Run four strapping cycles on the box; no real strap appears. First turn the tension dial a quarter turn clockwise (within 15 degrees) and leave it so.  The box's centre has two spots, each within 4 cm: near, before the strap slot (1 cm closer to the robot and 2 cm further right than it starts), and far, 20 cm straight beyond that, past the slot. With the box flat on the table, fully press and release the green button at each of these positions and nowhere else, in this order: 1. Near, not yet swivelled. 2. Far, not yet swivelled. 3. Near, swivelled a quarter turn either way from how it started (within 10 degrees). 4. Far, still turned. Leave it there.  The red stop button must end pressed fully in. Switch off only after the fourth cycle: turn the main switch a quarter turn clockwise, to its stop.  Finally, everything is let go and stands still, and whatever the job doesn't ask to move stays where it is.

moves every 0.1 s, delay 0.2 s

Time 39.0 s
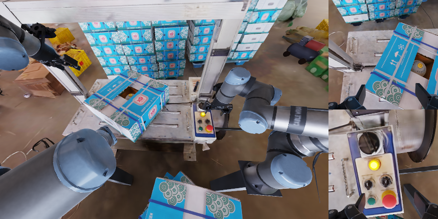C553 R570653350500600510598502480088 L380586380506588548599499490087

hold
hold
hold
hold
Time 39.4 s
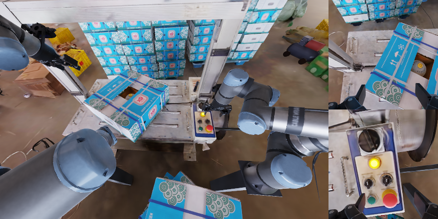C553 R570654349500600509598501480088 L380586380506588548599499490087

hold
R500505501500501500460
R500511501500502500460
R500517502500503500460
R499520502500503500490
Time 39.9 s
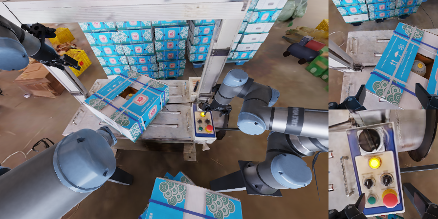C553 R569655349500600509598501480088 L380586380506588548599499490087

R499520502500503500460
R499520502500503500465
R500518502500503500475
R500517502500502500475
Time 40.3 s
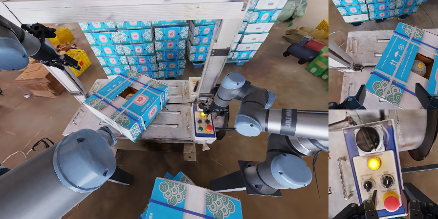C553 R569660350501600509597501478048 L380586380506588548599499490087

R500515502500502500488
R500514502
R500511501
R500510501
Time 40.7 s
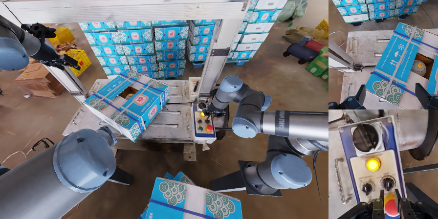C553 R569664350501600509597501476023 L380586380506588548599499490087

R500509501
R500508501
R501508501
R501507501
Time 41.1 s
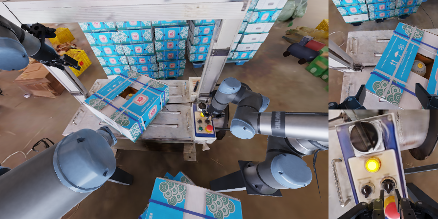C553 R569666350501600509597501475023 L380586380506588548599499490087

R501507501
R501506501
R501506501
R501505501
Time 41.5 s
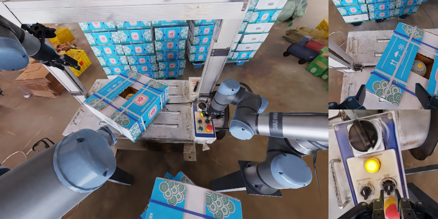C553 R569668350501600509597501475023 L380586380506588548599499490087

R500505501
R500504501
R500504501
R501504501
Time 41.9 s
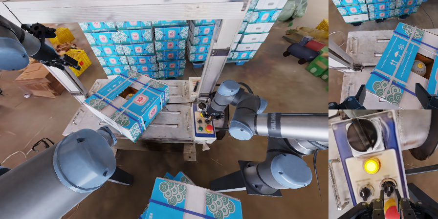C553 R569669350501600509597501475023 L380586380506588548599499490087

R501504501
R501504501
R501504501
R501504501
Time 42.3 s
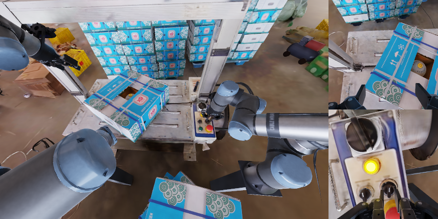C553 R569670351501600509597501475023 L380586380506588548599499490087

R501504501
R500503501500501500492
R500502501500501500492
R500501501500501500485
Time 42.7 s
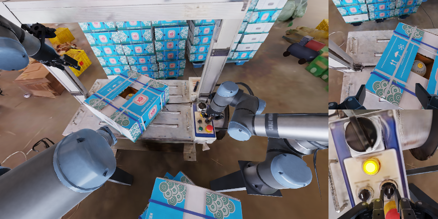C553 R569671351501600509597501475023 L380586380506588548599499490087

R501501500500500500485
R501500500500500500492
R501500500500500500493
hold
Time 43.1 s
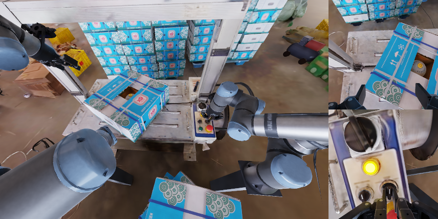C553 R569671351501600509597501475012 L380586380506588548599499490087

hold
R500500500501519502500
R500500500501537504500
R500500500501554505500
R500500500501566506500
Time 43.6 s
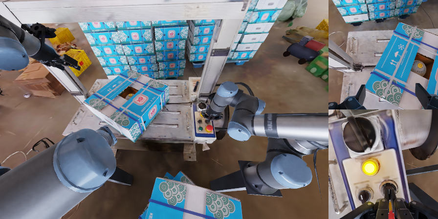C553 R569671351501600509595502468008 L380586380506588548599499490087

R500500500500572506500
R500500500500575507500
R500500500500576507500
R500500500500577507500
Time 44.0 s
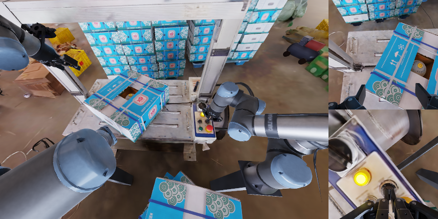C553 R569671351501600509563507423008 L380586380506588548599499490087

R500500500500577507500
R499500500500577507500
R499500500500559505500
R499500500500542504500
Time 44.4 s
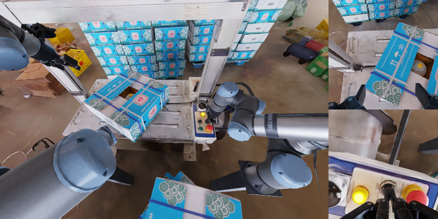C553 R569671351501600509504509400008 L380586380506588548599499490087

R499500500500525502509
R499500500500513501509
R499500500500506500509
R499500500500503500509
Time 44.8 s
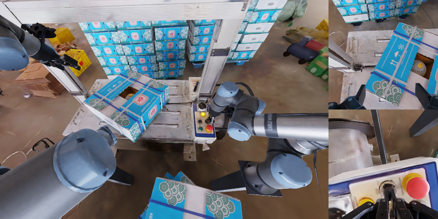C553 R569671351501600509472509404008 L380586380506588548599499490087

hold
hold
hold
hold
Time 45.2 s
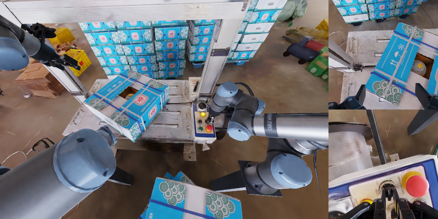C553 R569671351501600509467509406017 L380586380506588548599499490087

hold
hold
hold
R500494500
R500488499
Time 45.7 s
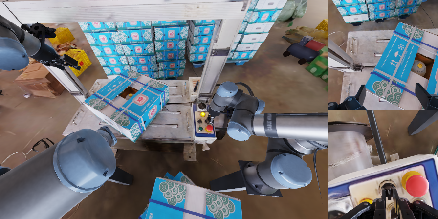C553 R569671351501600509468509406017 L380586380506588548599499490087

R500482499
R500478498
R500481498
R500485499
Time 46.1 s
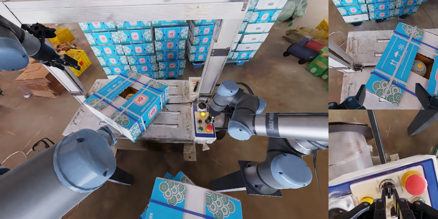C553 R569669351501600509468509406017 L380586380506588548599499490087

R500489499
R500493500500481499500
R500496500500462497500
R500498500500444495492
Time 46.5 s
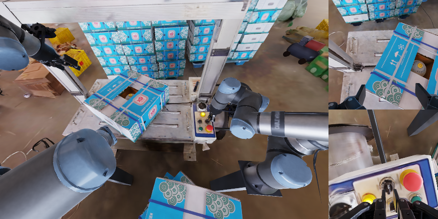C553 R569665350501600509469509405017 L380586380506588548599499490087

R500499500500432494492
R500499500500426493483
R500499500500422493483
R500500499499421493490
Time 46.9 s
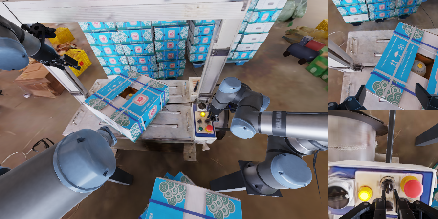C553 R569665350501600509516509402010 L380586380506588548599499490087

R500500499499420493491
R501500499499420492500
R501500499499420493500
R501500500500440494500
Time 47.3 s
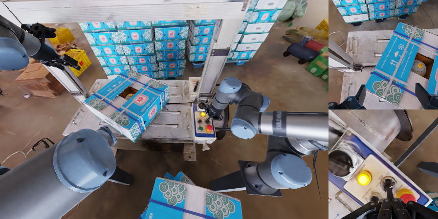C553 R569665350501600509568506427000 L380586380506588548599499490087

R500500500500459496500
R500500500500477498500
R500500500500489499500
R500500500500495500500
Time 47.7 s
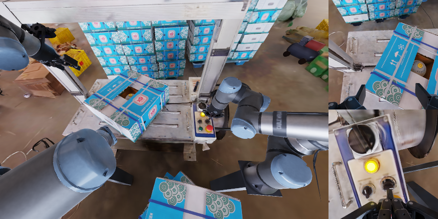C553 R569665350501600509596502473000 L380586380506588548599499490087

R491504493
R471514476
R453522459
R450525454
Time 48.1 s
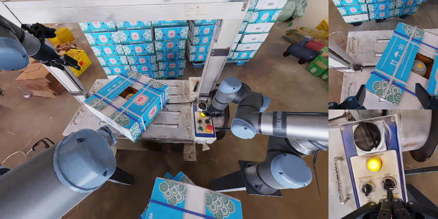C553 R567665349500600509598501480000 L380586380506588548599499490087

R460520462
R474514474
R486508485
R494504493
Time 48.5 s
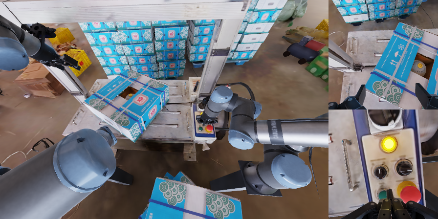C553 R557670341500600509598502481000 L380586380506588548599499490087

R498502497
hold
hold
hold
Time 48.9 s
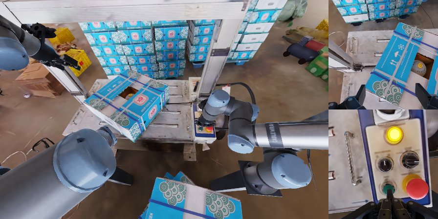C553 R555671338500600509598502480000 L380586380506588548599499490087

hold
hold
R500502500
R500504501
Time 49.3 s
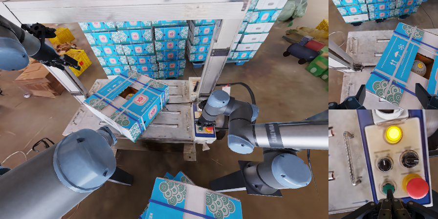C553 R555671338500600509598502479000 L380586380506588548599499490087

R500505501
R500506501
R500506501
R500506501
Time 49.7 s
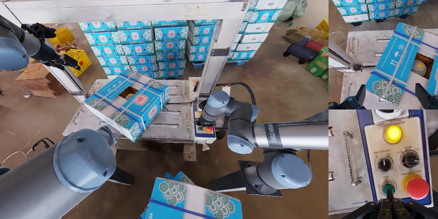C553 R555672338500600509598502479000 L380586380506588548599499490087

R500505500
R500505500
R500504500
R500504500
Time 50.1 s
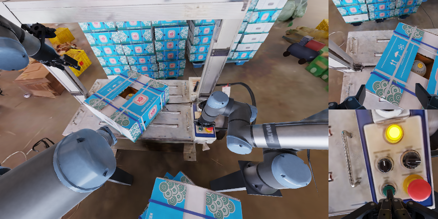C553 R555673338500600509598502479000 L380586380506588548599499490087

R500504501
R500503501
R500503501
R500504501
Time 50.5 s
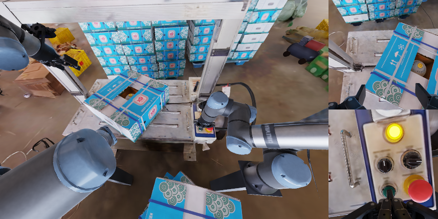C553 R555674338500600509598502479000 L380586380506588548599499490087

R500503500
R500503500
R500503500
R500503500
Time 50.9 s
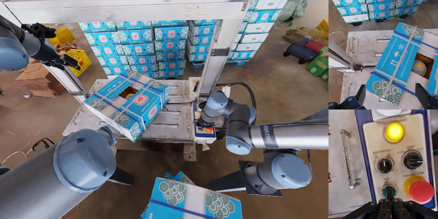C553 R555675338500600509598502479000 L380586380506588548599499490087

R500503500
R500502500
R500502500
hold
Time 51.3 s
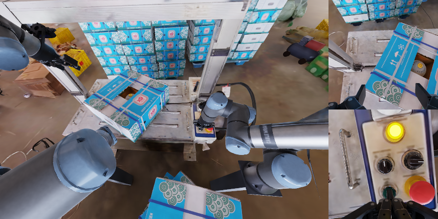C553 R555676338500600509598502479000 L380586380506588548599499490087

hold
R500500500
hold
hold
hold
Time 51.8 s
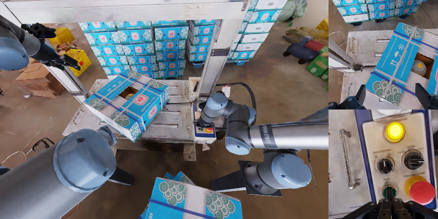C553 R555676338500600509598502479000 L380586380506588548599499490087

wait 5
R500494499
R500488499
R501482498
R500479498
R500483499
R499488499
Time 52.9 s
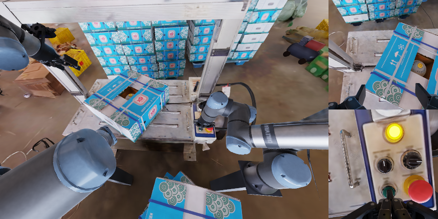C553 R555674338501600509598501479000 L380586380506588548599499490087

R499492500
R499495500
R499497500
R499498500
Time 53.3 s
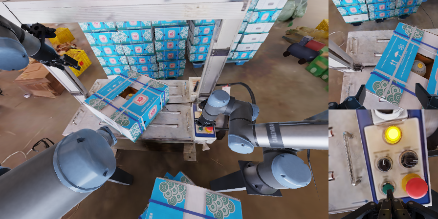C553 R555671338501600509598501479000 L380586380506588548599499490087

hold
hold
hold
hold
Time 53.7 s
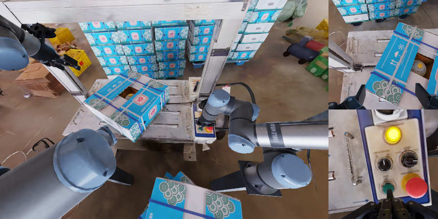C553 R555670338500600509598501479000 L380586380506588548599499490087

hold
L498503501500501501500
L494510502499504503500
L487521505497509506500
L479534507495514510500
L471548509493520514500
L465560509492525517500
L461571508490530519500
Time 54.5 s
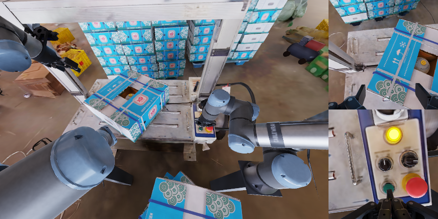C553 R555670338500600509598502480000 L377591382505589545598504482087

L460579505488534520500
L460585502487537521500
L462587498486539520500
L465586495486539519500
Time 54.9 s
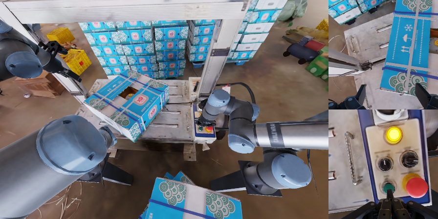C553 R555670338500600509598502480000 L367608383500593537589517457087

L469583491486538518500
L474576489486535515500
L479566488487531513500
L484554488489526510500
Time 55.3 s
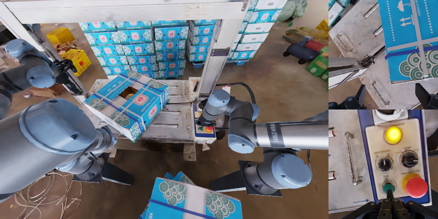C553 R555670338500600509598502479000 L360626383496596528570522433087

L489540491492520507500
L493526493495513505500
L496515496497508503500
L498508498498504501500
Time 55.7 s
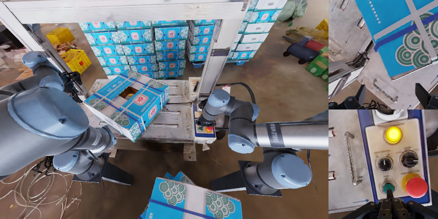C553 R555670338500600509598502479000 L355641380492598519550521416087

L499504499
L500502500
hold
hold
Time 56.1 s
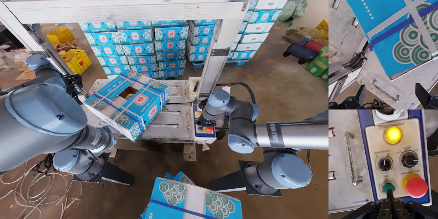C553 R555670338500600509598502479000 L355642379491598518547520414087

hold
R492497501
R470490505502502502500
R436479509504504505500
R396467512506507509500
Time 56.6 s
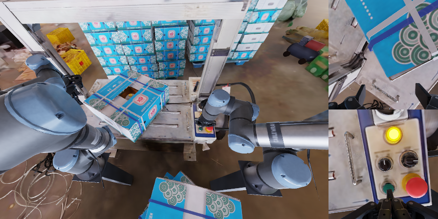C553 R554670338500600509598502479000 L355643379492598518546520414087

R357457509507509513500
R378464506506508511500
R355460498506509514500
R392471496504507510500
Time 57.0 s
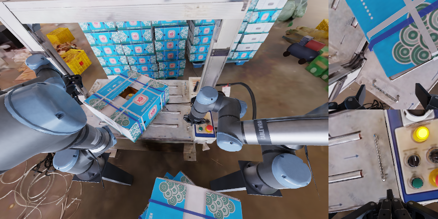C553 R529662341494599514596510474000 L355643379492598518546520414087

R366466487504509513500
R398474488503507510500
R371470476503508514500
R401477480502506511500
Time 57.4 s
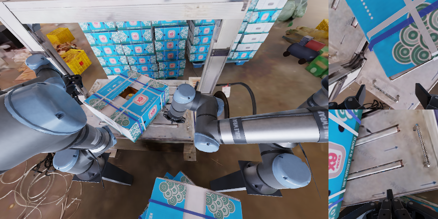C553 R503655339487597518593519469000 L355643379492598518546520414087

R378474468502508514500
R367474457501509516500
R392479463501508513500
R391480456500508513500
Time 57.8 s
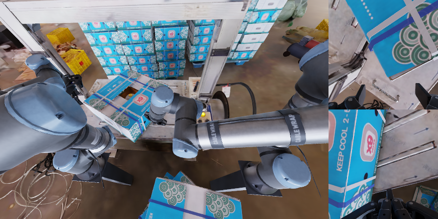C553 R476649334478595521589529464000 L355643379492598518546520414087

R403483457499507512500
R421486462499505510500
R444491472499504507500
R466494482500502505500
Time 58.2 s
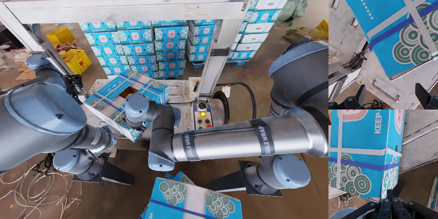C553 R447644323468592523582539457000 L355642379492598518546520414087

R482497490
R491498495
R495499498
R497499499
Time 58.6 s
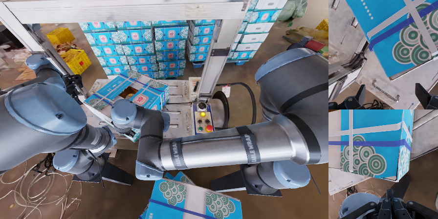C553 R439642319465591523580542456000 L355643379492598518546520414087

R498500500
hold
hold
hold
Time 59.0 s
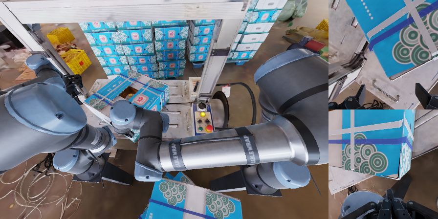C553 R438642318465590524579542456000 L355643379492598518546520414087

hold
R501506501 L501506500
R501511501 L501512500
R502517502 L502518500
R503521502 L502522500
R503523503 L503524500
R503521503 L502522500
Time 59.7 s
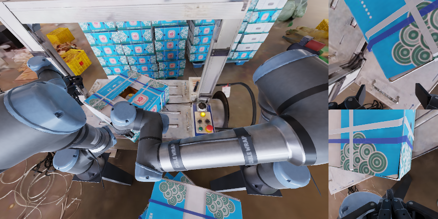C553 R438645318464590524579543456000 L355645379492598518546520414087

R502522503 L502522500
R502522503 L502522501
R502523503 L503523501
R503524503 L503524501
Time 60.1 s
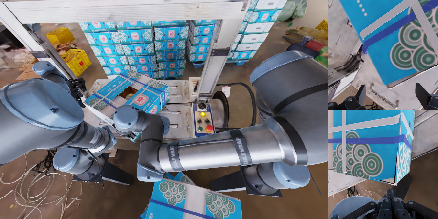C553 R438650319464590524579543456000 L355651379492598518546520414087

R503525502 L503524500
R503522502 L502522500
R502517503 L503517501
R502513505 L504512501
